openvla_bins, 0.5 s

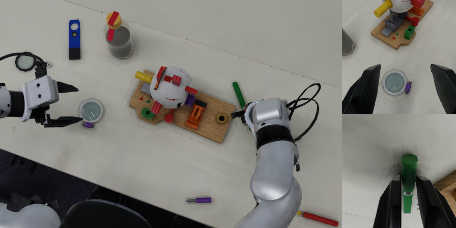R 175 8 958, -6 6 100, -97 25 -7, 14. L -191 -18 844, 80 1 60, 19 94 -27, 56. Camera 941, 0 -26 -97

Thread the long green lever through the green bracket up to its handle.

122 133 99 122 131 126 0 128 128 128 128 128 128 179
